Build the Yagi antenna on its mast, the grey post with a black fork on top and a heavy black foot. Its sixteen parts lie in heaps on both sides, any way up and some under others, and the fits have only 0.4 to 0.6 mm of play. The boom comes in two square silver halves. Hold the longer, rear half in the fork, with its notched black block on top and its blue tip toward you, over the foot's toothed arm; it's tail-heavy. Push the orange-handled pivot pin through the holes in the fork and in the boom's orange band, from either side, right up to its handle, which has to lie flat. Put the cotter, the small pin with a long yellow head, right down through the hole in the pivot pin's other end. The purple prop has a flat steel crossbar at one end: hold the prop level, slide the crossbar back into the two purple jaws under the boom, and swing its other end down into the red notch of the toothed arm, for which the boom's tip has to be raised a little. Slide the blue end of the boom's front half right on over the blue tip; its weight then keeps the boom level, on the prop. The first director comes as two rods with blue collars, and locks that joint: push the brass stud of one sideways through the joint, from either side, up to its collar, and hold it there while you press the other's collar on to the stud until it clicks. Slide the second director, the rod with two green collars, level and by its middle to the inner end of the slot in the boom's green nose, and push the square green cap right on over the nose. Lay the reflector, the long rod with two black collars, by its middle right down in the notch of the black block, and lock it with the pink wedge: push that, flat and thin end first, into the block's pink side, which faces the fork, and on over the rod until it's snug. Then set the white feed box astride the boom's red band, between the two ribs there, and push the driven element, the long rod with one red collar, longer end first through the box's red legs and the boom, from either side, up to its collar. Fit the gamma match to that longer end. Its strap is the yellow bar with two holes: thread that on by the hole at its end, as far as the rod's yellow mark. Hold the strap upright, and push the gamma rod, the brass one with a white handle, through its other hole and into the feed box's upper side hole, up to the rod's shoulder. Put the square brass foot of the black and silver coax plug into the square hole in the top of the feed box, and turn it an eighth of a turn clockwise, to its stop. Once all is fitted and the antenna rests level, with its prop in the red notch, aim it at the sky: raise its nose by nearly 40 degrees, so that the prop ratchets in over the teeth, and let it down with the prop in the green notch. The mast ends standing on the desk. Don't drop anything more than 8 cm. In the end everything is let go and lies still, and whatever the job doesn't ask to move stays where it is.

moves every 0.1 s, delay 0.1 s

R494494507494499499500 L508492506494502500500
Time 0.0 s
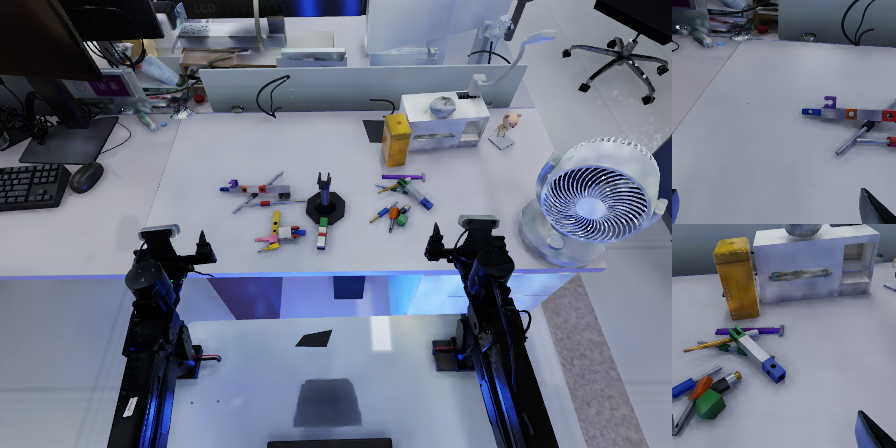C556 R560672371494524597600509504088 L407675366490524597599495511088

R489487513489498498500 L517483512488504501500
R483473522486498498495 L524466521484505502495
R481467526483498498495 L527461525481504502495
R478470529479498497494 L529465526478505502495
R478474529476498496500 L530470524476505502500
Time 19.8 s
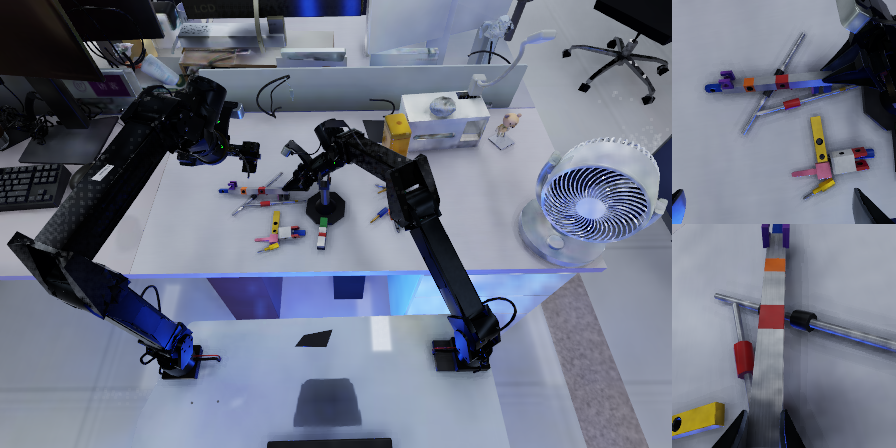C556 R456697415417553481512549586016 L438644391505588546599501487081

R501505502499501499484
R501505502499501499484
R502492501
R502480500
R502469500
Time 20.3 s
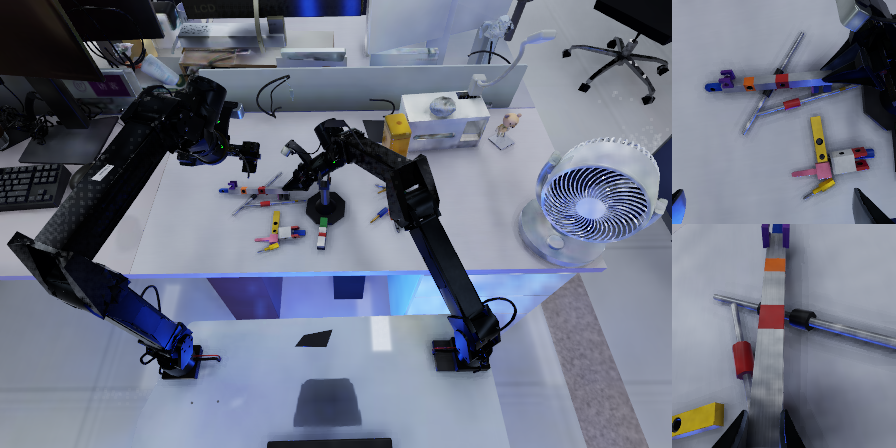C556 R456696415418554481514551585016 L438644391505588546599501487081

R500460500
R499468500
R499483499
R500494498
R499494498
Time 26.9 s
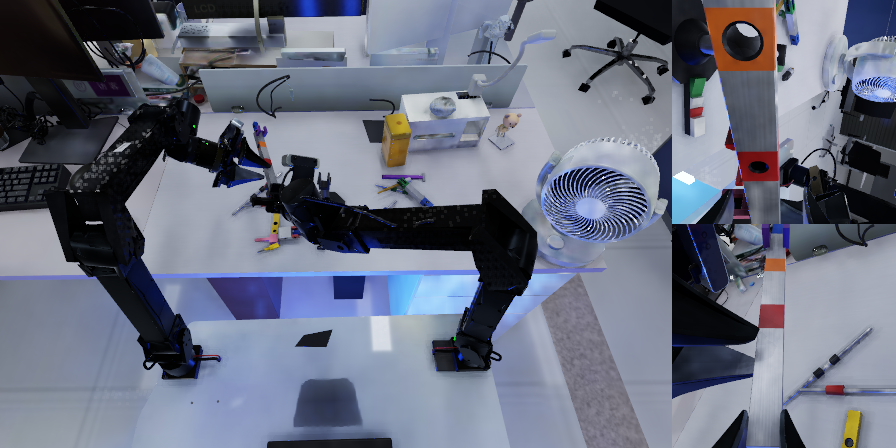C556 R460653384446534577579552532016 L457652391586551506550414509034

L506504501
L505504501
L503503501501499502466
L501502501501499502466
L500500501500500501480
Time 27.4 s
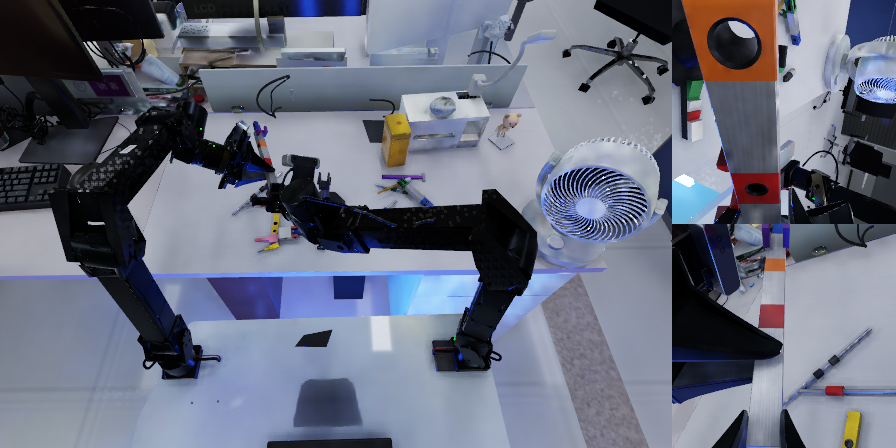C556 R461653384447534578579552532016 L458653391585552506551415509016

L500499500501500500484
L501499500500500500484
L501499500500500500484
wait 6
R499500499499500500514
R499501499499500500514
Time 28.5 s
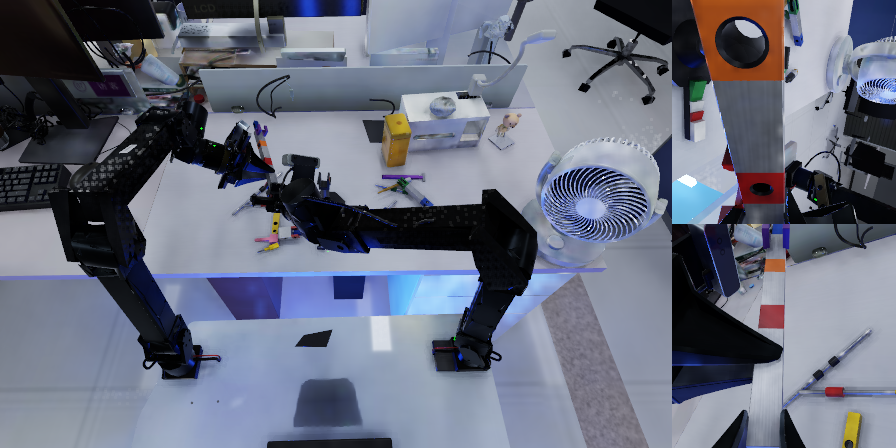C556 R460653384447534578579552532017 L458653391585552506551415510016

R500501499500500499512
hold
hold
hold
hold
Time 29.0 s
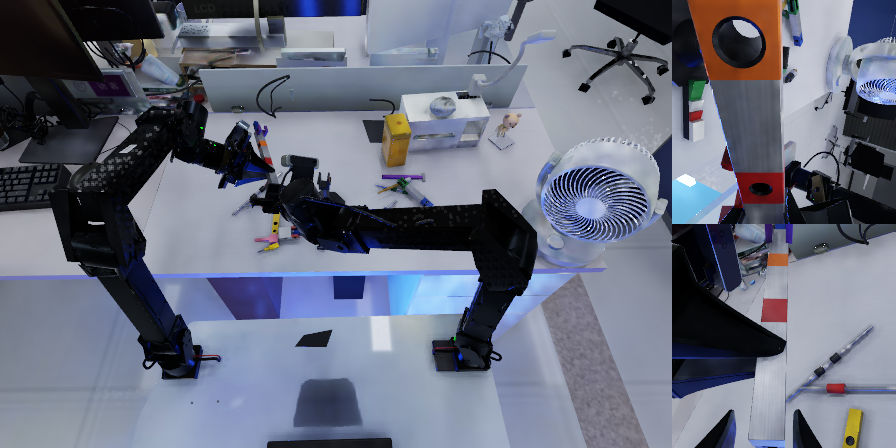C556 R460653383446534577579552532028 L459653391585552506551415510016

R505496493
R508494488
R510493485
R508496492
R507498493
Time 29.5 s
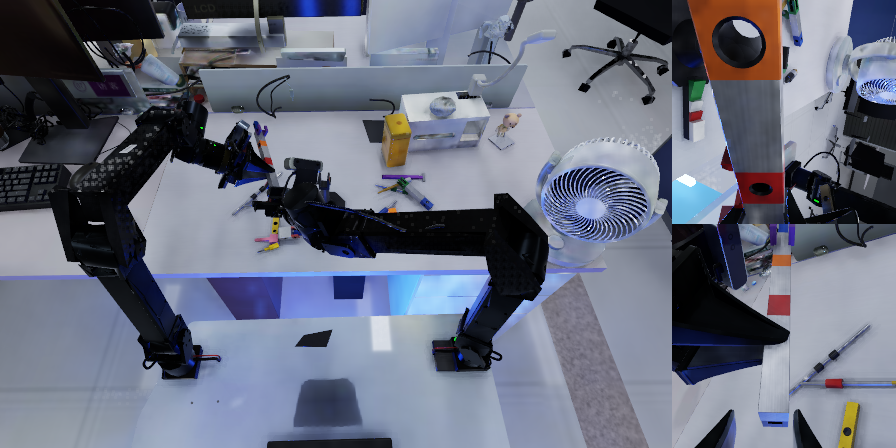C556 R463650379446534577579551533028 L459653391585552506551415510016

R507499493
R506497492
R506498493
R506498494
R506498494
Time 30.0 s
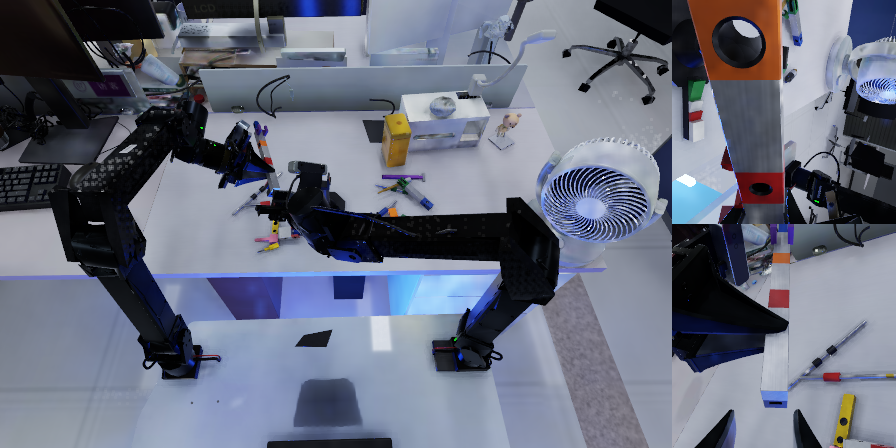C556 R465649376446534577580551533028 L459653391585552506551415510016

R505498494
R504500496
R503501499
R502501500
hold
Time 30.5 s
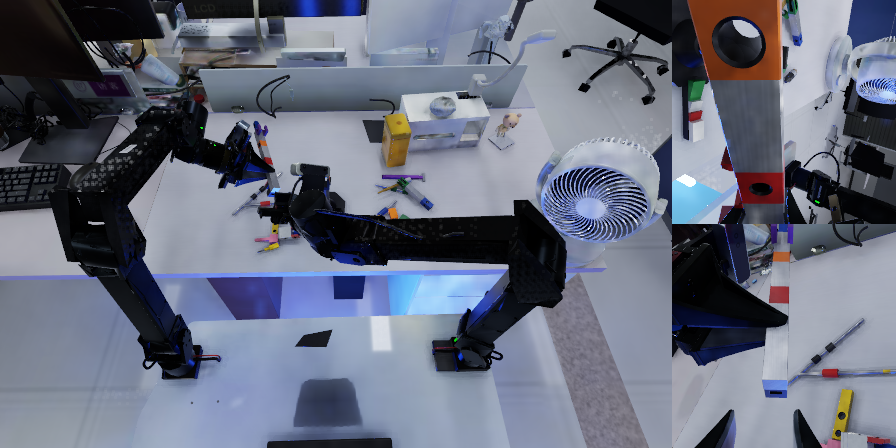C556 R466649375447534577580551533028 L459653391585552506551415510016

R502500500
hold
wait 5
R504504503502497491500
R509507507505495482500
R512510508507492473500
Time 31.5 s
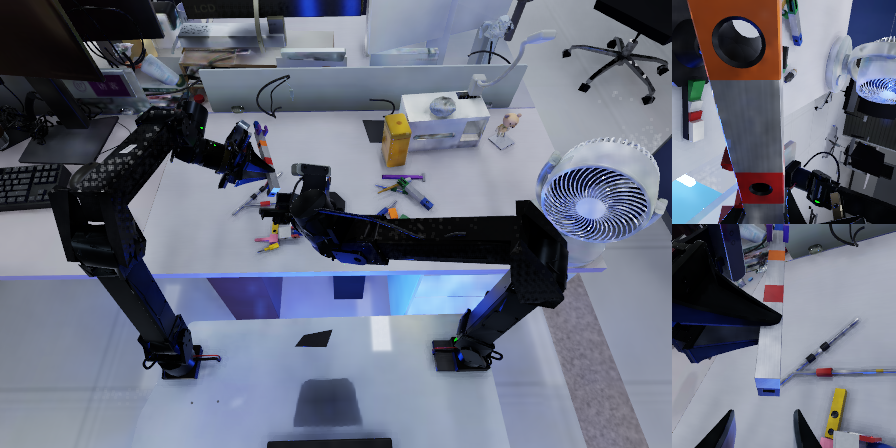C556 R468651376449538577584543534028 L459653391585552506551415510016

R513509508508490468500
R515510507507487466500
R517511508506486465500
R517512508505485465500
R517512507505484465500
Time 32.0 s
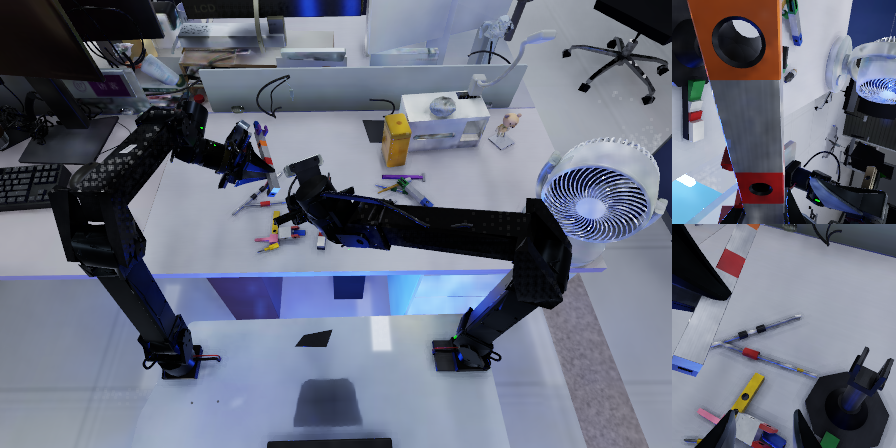C556 R476655381460552575586494551028 L459653391585552506551415510016

R516515509503482466500
R516517511502482466500
R516519512501481466500
R516519512500480466500
R516520512498478468500
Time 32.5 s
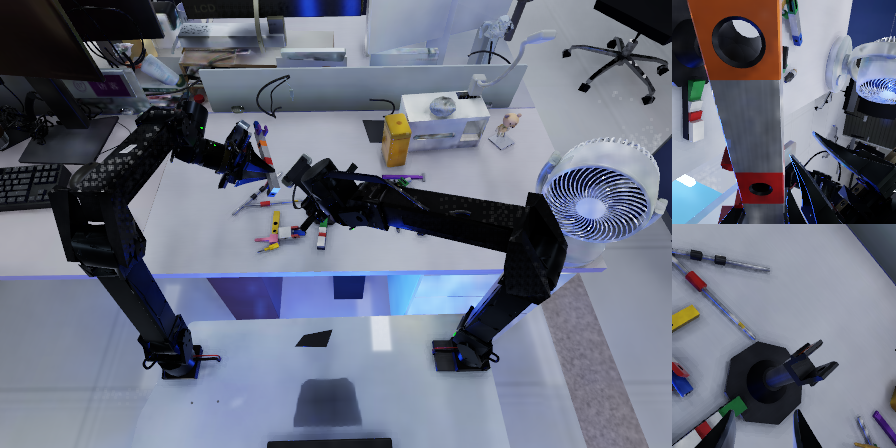C556 R485662387473567569556452568028 L459653391585552506551415510016

R517519512497477468500
R519519511495476469500
R520519509494475470500
R521519507492474472500
R522519507491474473500
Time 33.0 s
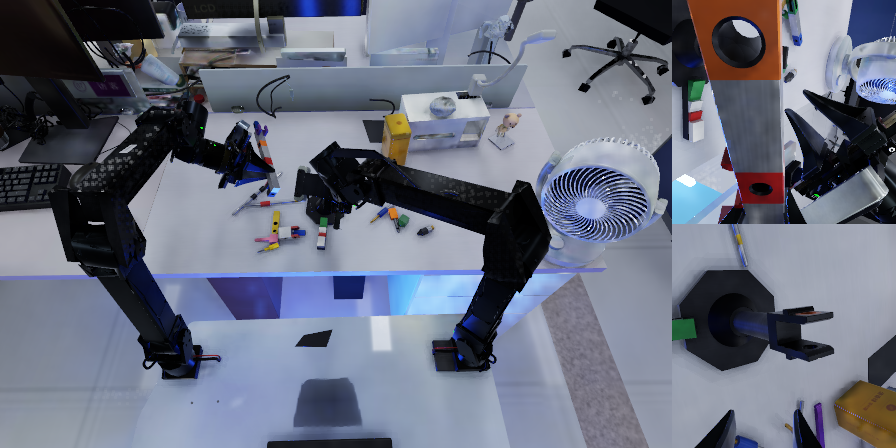C556 R495670394486580558503442581028 L459653391585552506551415510016

R522518505490472474500
R523518504489471475500
R524517502487470477500
R525516501486470479500
R525515498484469481500
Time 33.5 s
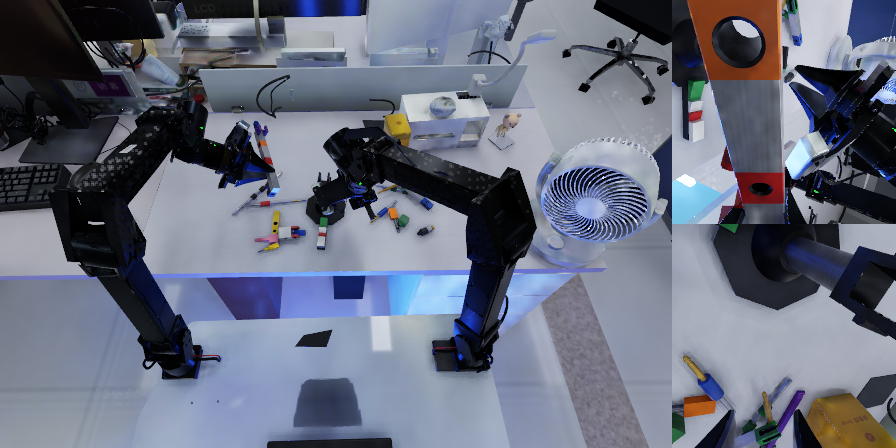C556 R507677397499591542452463579028 L459653391585552506551415510016

R525515497483468483500
R526515495482467485500
R526514494481467487500
R523512495480467490500
R521512495479466492500
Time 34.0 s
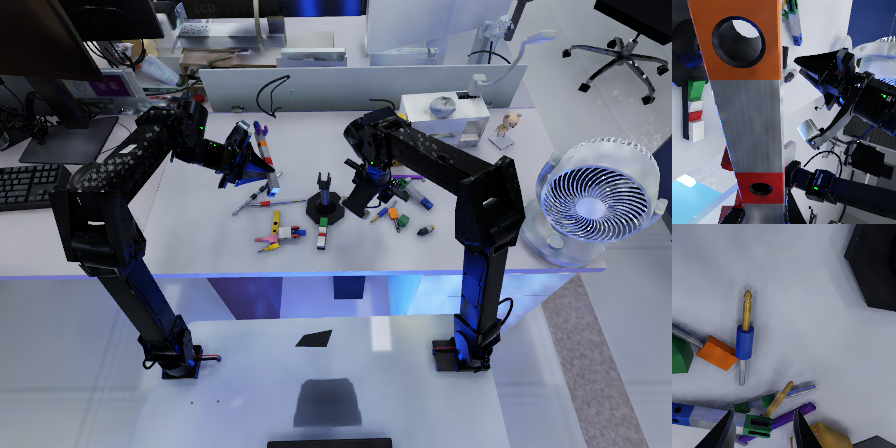C556 R519683398507598520415495552028 L459653391585552506551415510016

R519512496478466495500
R517513496477466497500
R515513496478466500500
R515513496478467502500
R512511495480471504500
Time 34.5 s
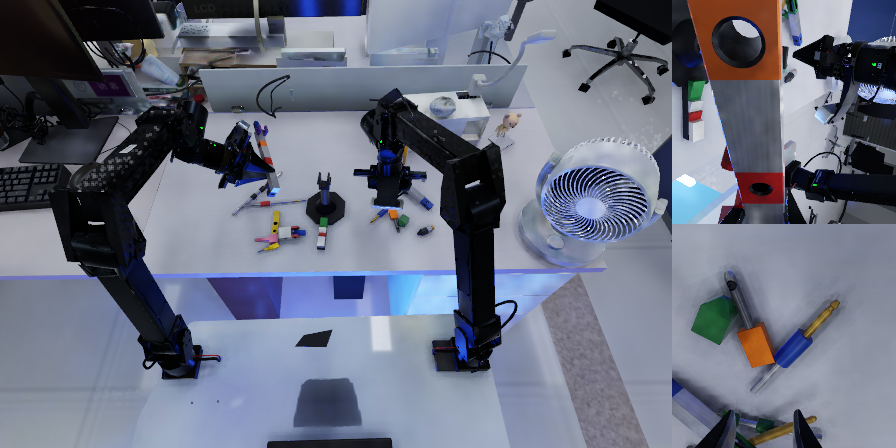C556 R528688400509599494401509505028 L459653391585552506551415510016

R511509494482475505500
R505505492488485503500
R501502492493493502500
R498500493495497501500
R498500494496498501500
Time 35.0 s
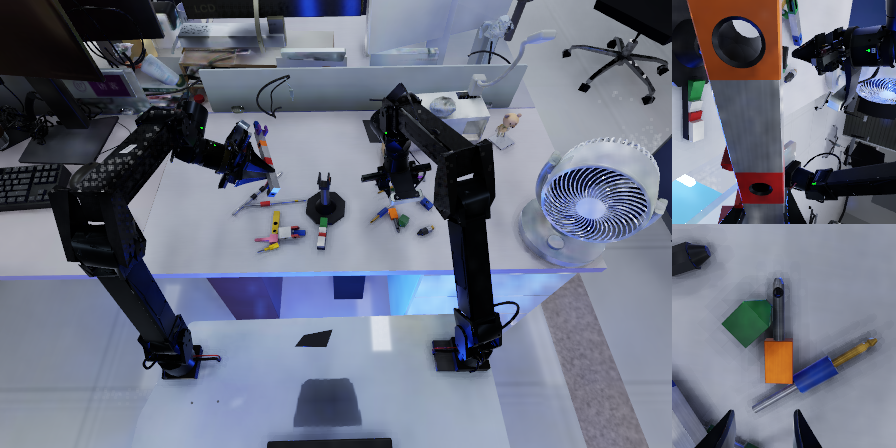C556 R531690400508598483402505483028 L459653391585552506551415510016

R499501493496499501500
R499501493496500500500
R499501494
R499501497
hold
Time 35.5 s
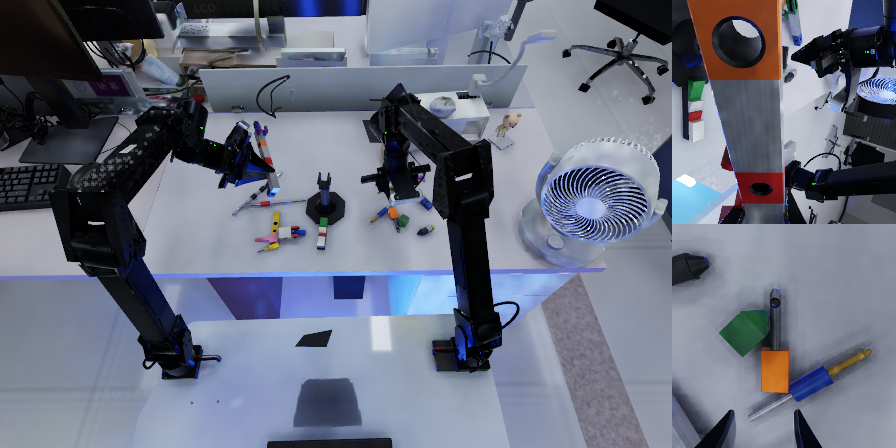C556 R531690398508598480402505482028 L459653391585552506551415510016

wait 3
R501513499500500501495
R501525497500500503495
R501530497
R501526499
R501519501
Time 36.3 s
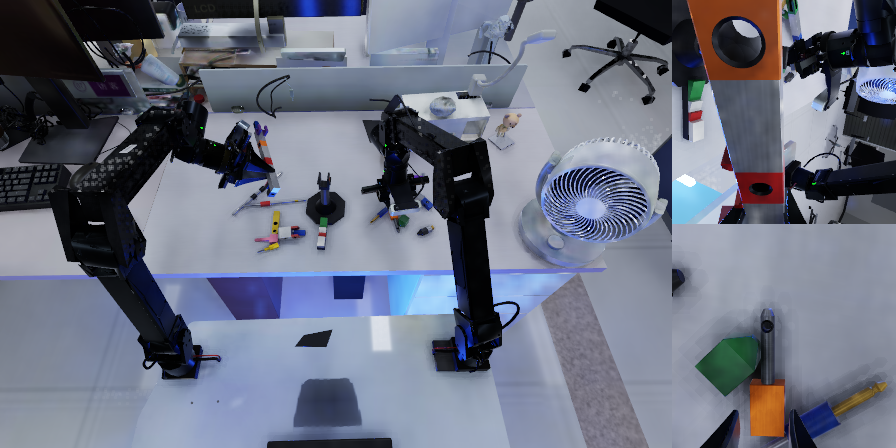C556 R531701396507597477402503482024 L459653391585552506551415510016

R500515501
R500507502502500501475
R500501502501500501475
R500499502501500501480
R500499502501500500480
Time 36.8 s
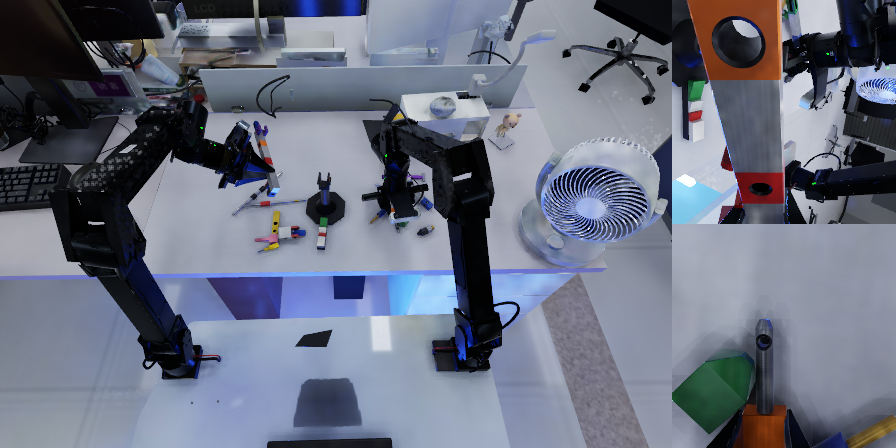C556 R531705395506597478402502482020 L459653391585552506551415510016

R500499502501500500480
R501487501
R500474501
R501465500
R501464498
R501478497
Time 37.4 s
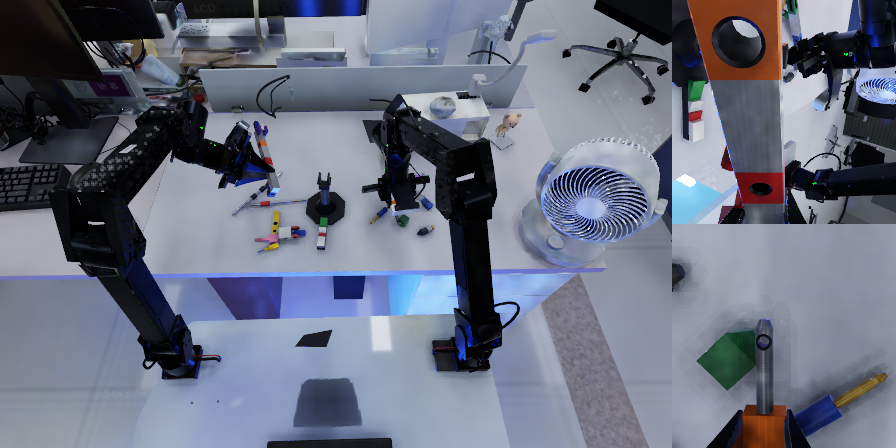C556 R531696397505598480402502483020 L459653391585552506551415510016

R501490497
R501497498
R500498499
hold
hold
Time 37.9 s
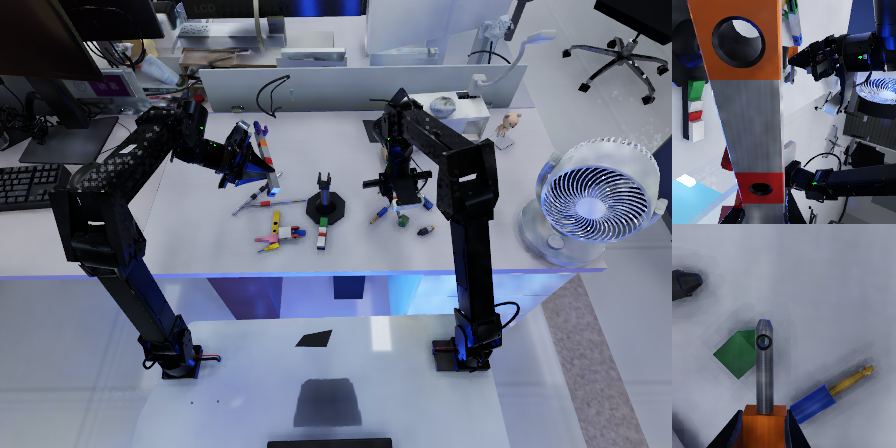C556 R531693396506598479402502483020 L459653391585552506551415510016

L503502508509503500490
L506504516518507499490
L510507524528511499490
L512508527533513499490
L513507528535513499490
L513506528536513499490
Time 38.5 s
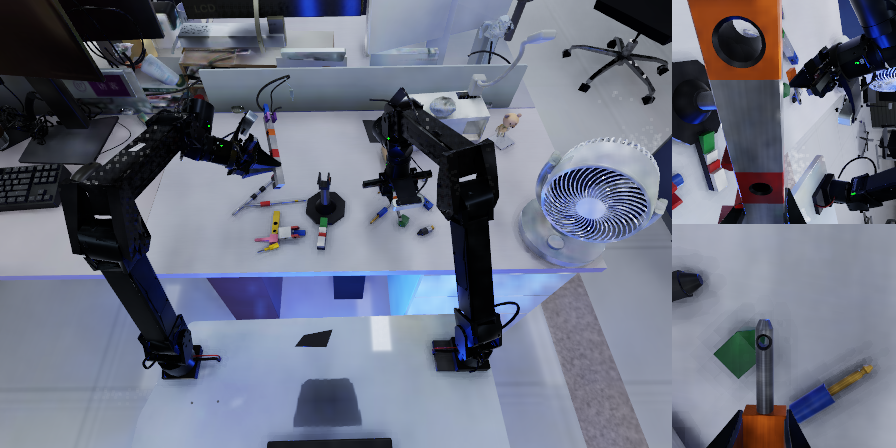C556 R531692396506598479402502483020 L462656400587548513549419469016

L513506526536513499490
L513505525537513499490
L513504524537513500490
L514503523537512500490
L514502521537512500490
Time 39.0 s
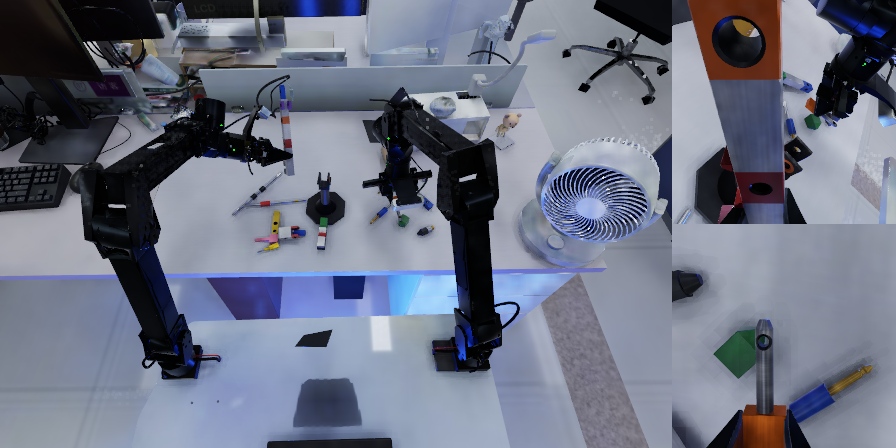C556 R531692396506598479402502483020 L468659411590540520539450423016

L514501520538512500490
L514502519537511500490
L514502518537510500490
R496497500500509500490 L513501516538509500490
R492494501500517501490 L513500514538509501490
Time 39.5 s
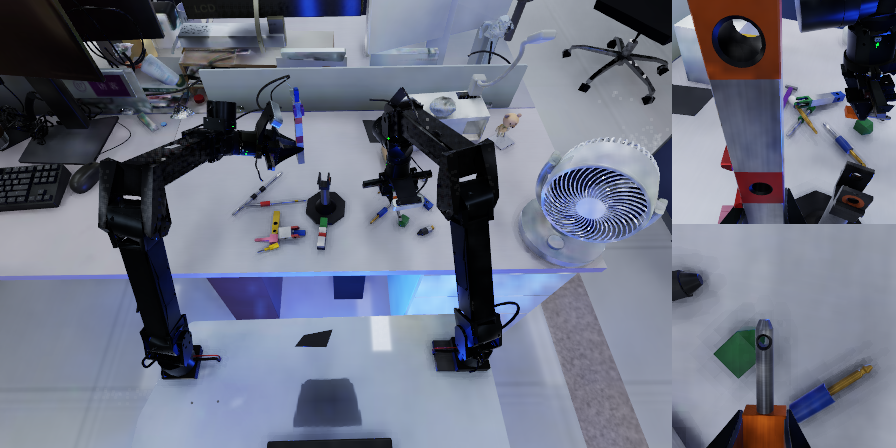C556 R531692396505598479401502485020 L474660419593529523524500403016

R488491502500527501490 L514499513538509501490
R486490502499532501490 L514500513538508501490
R484490502499535501490 L513499511538507500490
R484491502498536501490 L513498510538507500490
R483491503498536501490 L512499508538506501490
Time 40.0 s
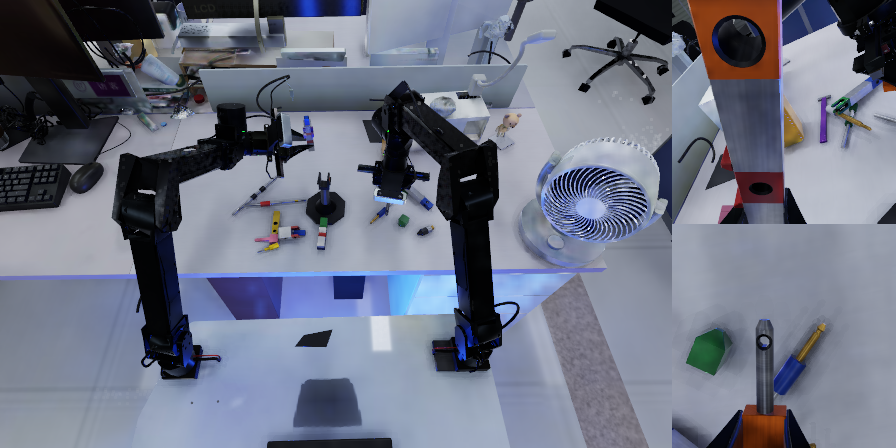C556 R525687397495598480403501525020 L479660424595519523511549414016

R483490503499537501490 L512500507538506501490
R483490503499537501490 L512498505538505500490
R482489504499536502490 L512499504538504500490
R483489505499536502490 L512499502538504499490
R482489505500536502490 L511500501538503499490
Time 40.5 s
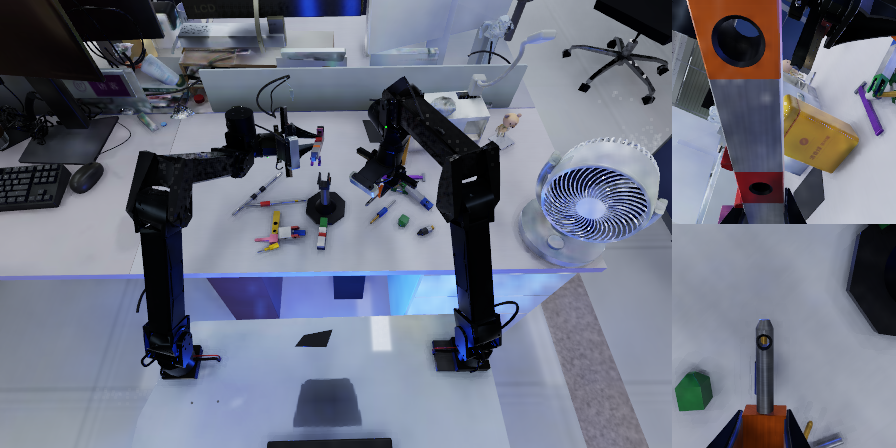C556 R517682399484598485434501575020 L485660425598507520502592460016

R482488506500536502490 L509501500534502499490
R481489506500536503490 L508500500531501499490
R482490506499537503490 L505507501521500500490
R482489506499536503490 L503515503511498500490
R483490505499533503490 L501513504504498500490
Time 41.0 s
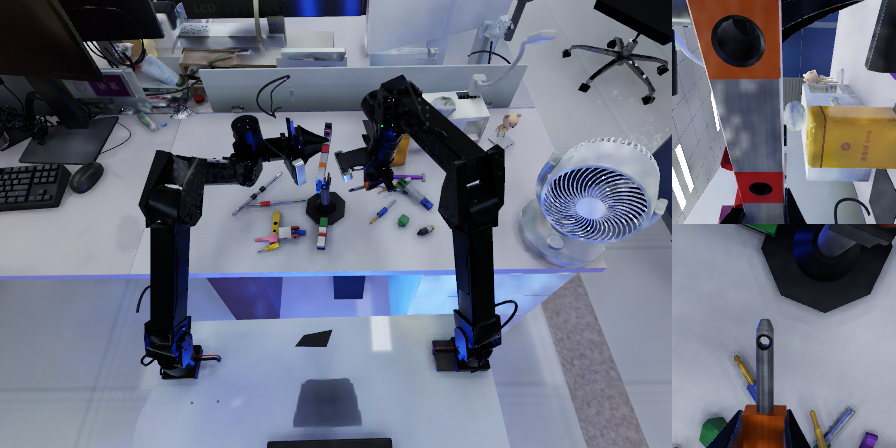C556 R510676401478597496482500598020 L489663424599500516500600499016

R485491505500529503490 L500506505501497500490
R483495506500519502490 L500500504
R481498507501511501490 L500499504
R486501505501505501490 L500499505
R494504504 L500499505
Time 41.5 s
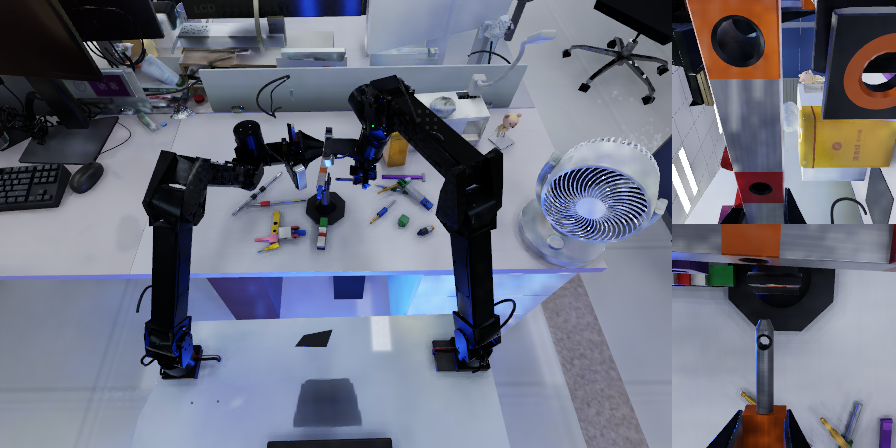C556 R503673401476597502507500600020 L489665424599500516500600500016

R499503505 L499499504
R499504505 L500499502
R499504505
R499503504
R499503503
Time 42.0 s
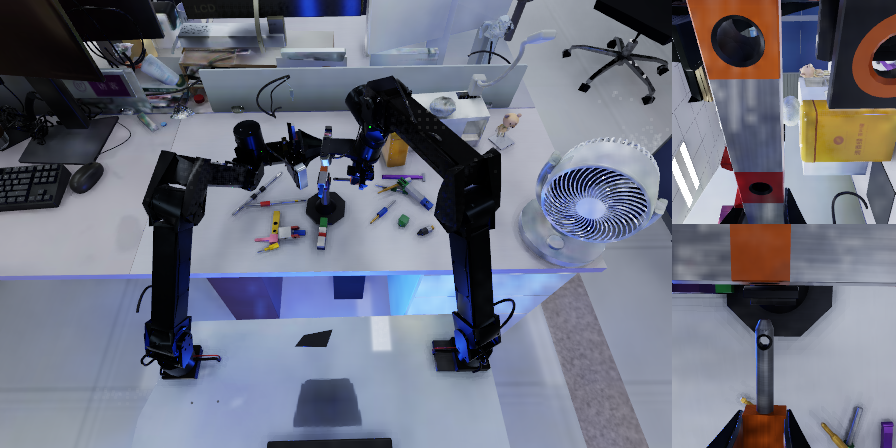C556 R503673402475597503508499600020 L489664425598500518500600500016

R499502502
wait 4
L499500501
L498501502
L498502502
L499504501
L499504501
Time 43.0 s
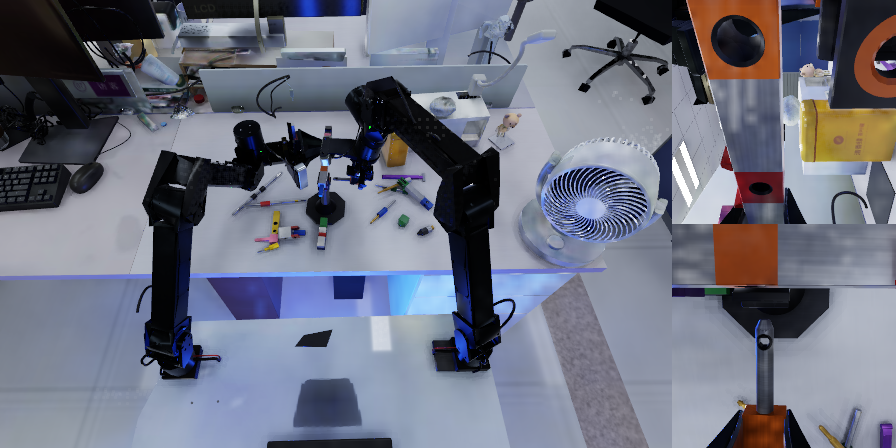C556 R503674403475597503509500600020 L489664425598500518500600500016

L499505501
L499505501
L499505501
L499505501
L499504501
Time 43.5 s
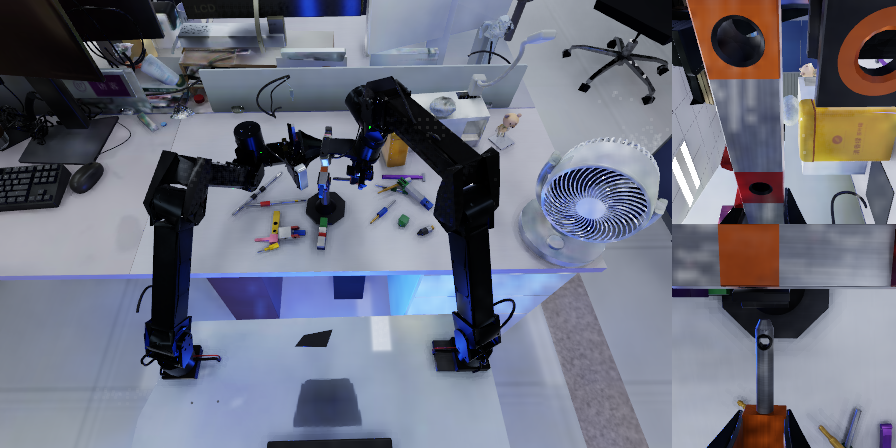C556 R503674403475597503509500600020 L489665425598500518500600500016

L499505501
L499505501
L499505500
L499505500
L499506500
L499508501
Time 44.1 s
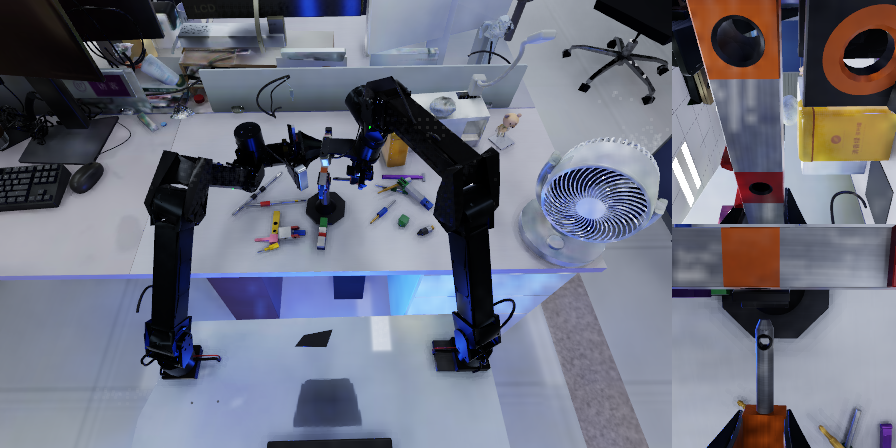C556 R503674403475597503509500600020 L489666425598499518501600501016

L499509501
L499509500
L499508500
L499509500
L499510500
